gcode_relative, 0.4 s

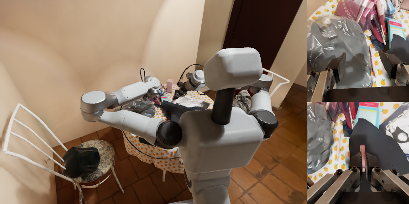R 530 44 120, 42 35 -83, 20 -94 -29, 9. L 534 226 135, 62 -2 -79, 9 -99 10, 59. Camera -443 329 821, 80 -11 -59, -13 -99 -1

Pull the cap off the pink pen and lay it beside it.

T1 G91 G1 X-1.3 Y42.3 Z-16.2 A-5.1 B0.6 C0.5 S0.0
T2 G91 G1 X2.4 Y22.0 Z9.1 A-3.0 B-1.0 C1.6 S59.6
